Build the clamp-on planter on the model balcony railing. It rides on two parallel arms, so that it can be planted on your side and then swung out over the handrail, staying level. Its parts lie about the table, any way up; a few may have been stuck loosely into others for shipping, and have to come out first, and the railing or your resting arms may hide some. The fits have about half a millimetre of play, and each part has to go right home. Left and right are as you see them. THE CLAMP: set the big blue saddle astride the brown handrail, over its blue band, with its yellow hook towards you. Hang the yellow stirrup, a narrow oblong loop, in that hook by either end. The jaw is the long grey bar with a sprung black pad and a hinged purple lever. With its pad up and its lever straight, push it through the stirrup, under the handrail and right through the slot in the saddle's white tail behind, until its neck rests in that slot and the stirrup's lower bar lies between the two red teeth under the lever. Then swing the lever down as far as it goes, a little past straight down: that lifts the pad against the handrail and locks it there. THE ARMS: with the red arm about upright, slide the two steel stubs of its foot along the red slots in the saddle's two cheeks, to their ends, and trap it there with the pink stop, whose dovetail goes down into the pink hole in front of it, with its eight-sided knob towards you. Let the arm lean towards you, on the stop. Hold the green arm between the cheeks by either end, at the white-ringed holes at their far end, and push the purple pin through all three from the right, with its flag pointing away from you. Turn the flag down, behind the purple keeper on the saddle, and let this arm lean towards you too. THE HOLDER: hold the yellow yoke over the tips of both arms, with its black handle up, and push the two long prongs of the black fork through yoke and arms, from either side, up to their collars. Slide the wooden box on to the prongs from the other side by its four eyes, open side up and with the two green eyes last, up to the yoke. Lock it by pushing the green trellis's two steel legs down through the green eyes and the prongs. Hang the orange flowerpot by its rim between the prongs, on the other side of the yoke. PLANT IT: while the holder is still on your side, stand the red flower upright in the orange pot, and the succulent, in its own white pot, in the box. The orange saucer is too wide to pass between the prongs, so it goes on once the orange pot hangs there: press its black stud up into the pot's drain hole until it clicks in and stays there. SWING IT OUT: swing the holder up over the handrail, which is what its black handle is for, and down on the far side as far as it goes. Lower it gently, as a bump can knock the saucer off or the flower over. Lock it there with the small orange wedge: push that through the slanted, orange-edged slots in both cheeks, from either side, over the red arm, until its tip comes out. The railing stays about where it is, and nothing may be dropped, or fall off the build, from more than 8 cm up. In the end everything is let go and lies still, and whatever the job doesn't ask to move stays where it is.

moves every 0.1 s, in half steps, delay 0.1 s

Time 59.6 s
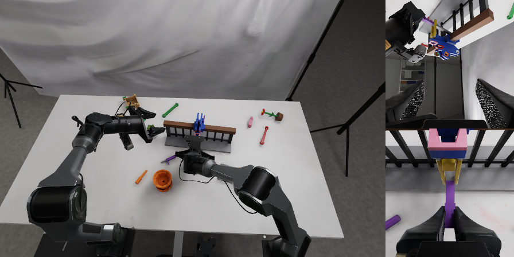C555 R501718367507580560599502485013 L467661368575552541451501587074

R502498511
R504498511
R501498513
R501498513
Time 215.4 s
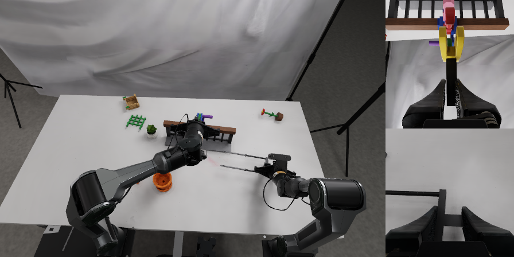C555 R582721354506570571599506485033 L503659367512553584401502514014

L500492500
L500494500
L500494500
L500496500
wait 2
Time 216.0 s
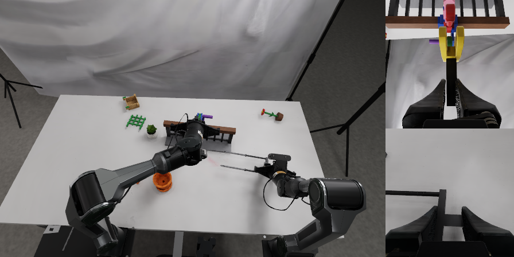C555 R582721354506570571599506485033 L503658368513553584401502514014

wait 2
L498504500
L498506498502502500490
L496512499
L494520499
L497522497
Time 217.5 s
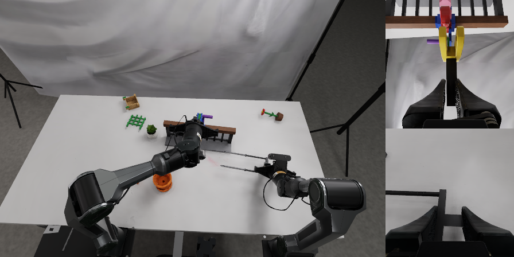C555 R582721354506570571599506485033 L502659368512551585401501514014

L513518497
L515520495
L515520497
L513518497
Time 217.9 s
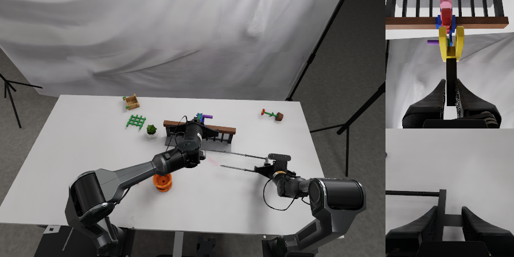C555 R582721354506570571599506485033 L503660368512551585401501514014

L507520497
L504524499
L503530497
L503534497
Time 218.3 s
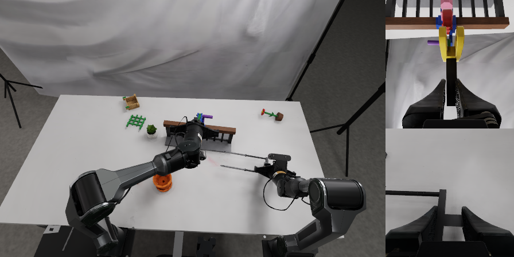C555 R582721354506570571599506485033 L503660368512551585401501514014

L503536497
L503536497
L503534495
L503534495494500501490
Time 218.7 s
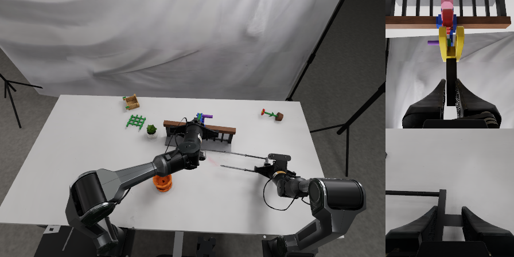C555 R582721354506570571599506485033 L503661368513549586401502514014

L503534495493500503490
L503534495493500503490
L503532495493500503490
L503532495493500503490
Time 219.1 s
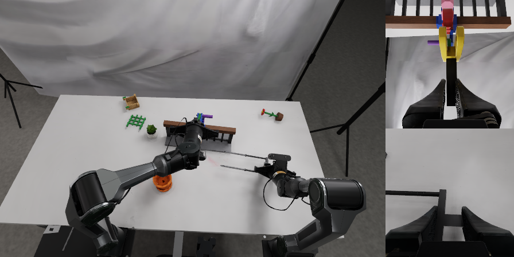C555 R582721354506570571599506485033 L503661368513549586401502513014

L500500500500500500490
L500500500
L500504500
L500504500
L500490498
L500478498
L503476497495500503490
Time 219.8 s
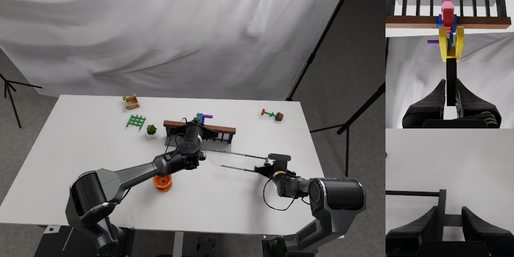C555 R582721354506570571599506485033 L503661368513549586401502514014

L506474493493502503490
L503476497
L502478498
L500478502
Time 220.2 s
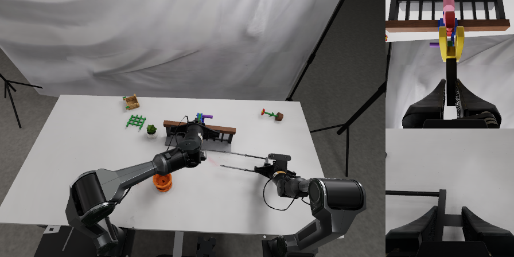C555 R582721354506570571599506485033 L503660367513553584401501515014

L500478502
L500478502
L500476502
L500480502
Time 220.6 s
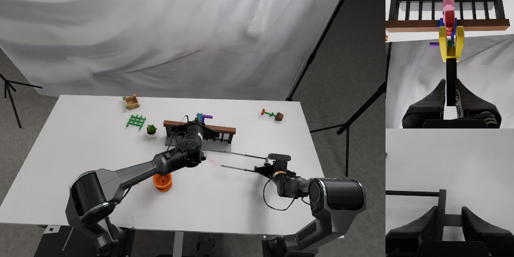C555 R582721354506570571599506485033 L503660367513553584401501515014

L500486500
L500492500
L500494500
L500496498
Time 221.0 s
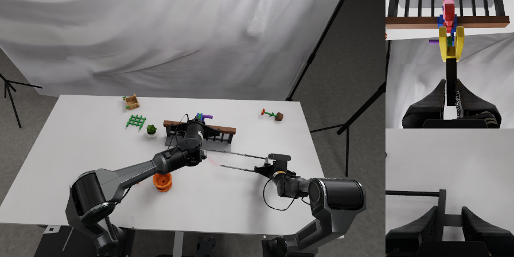C555 R582721354506570571599506485033 L503658367513552584401501514014

L500496498
hold
L502504498
L502510498500498498490
L502510498
L502516498
L502520498
L500522500
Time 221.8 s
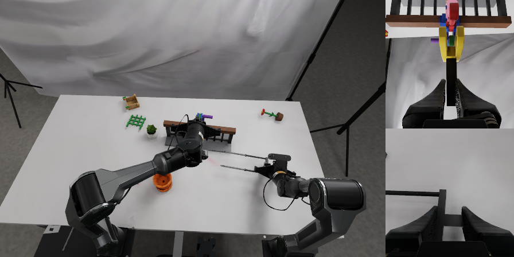C555 R582721354506570571599506485033 L504658367513551585401503514014

L498524500
L496522501
L496520501
L495518503
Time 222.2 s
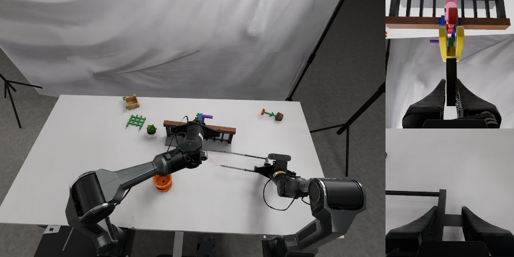C555 R582721354506570571599506485033 L503659367513552585401503513014

L495516503
L495516503
L495514503
L499518504
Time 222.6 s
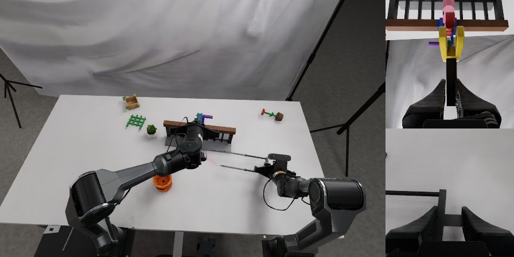C555 R582721354506570571599506485033 L503660366512552585401502513014

L502520502
L502526502
L502532502
L502534502
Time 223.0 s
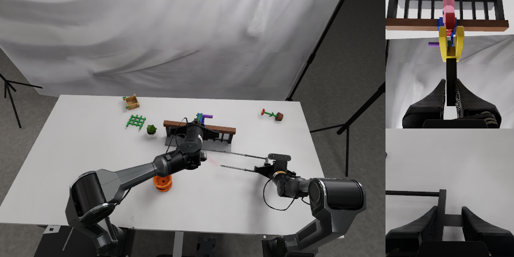C555 R582721354506570571599506485033 L503661367512551585401503513014

L502534502
L502532500
L502532500
L502532500
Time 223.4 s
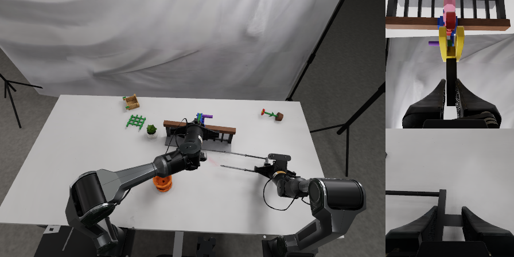C555 R582721354506570571599506485033 L503661367513550586401503513014

L500532500
L502532500
L500530500
L500528500
L496510501
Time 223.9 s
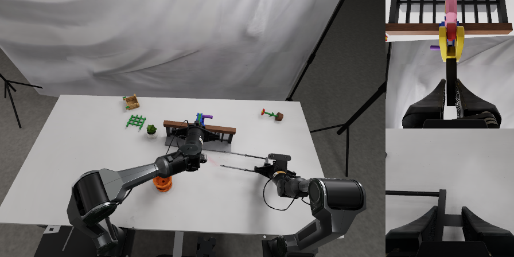C555 R582721354506570571599506485033 L504665367513552585401501515014

L498488502
L500484502
L500484502
L498486502
L500486502
L500488500
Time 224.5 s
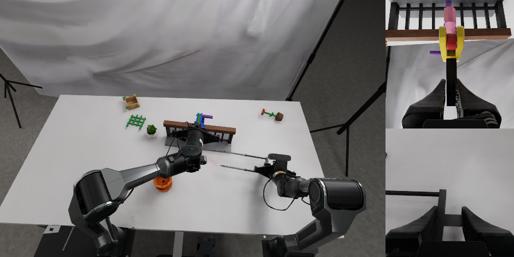C555 R582721354506570571599506485033 L504667366513553584401501514014

L500490502
L500494502
hold
hold
